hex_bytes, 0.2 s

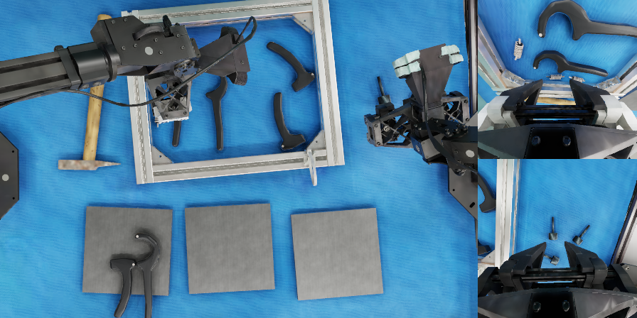R 273 794 110, -10 92 38, 97 -1 26, 38. L -129 801 148, -26 97 -5, 20 0 -98, 55. Camera 836, 1 100 3, 100 -1 0

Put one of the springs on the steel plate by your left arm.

8287C782083981C81962C7FB7FD805800800800209
